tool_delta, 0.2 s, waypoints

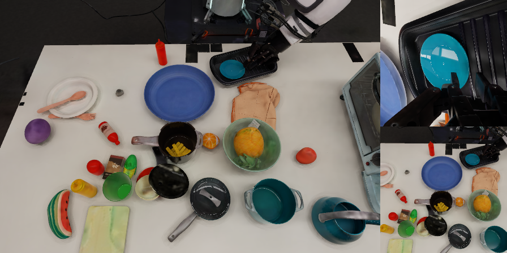R 223 625 582, -59 81 -4, 81 59 7, 28. Camera 661, 0 89 45, 100 0 0

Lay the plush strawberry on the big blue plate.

R472469436493500499541
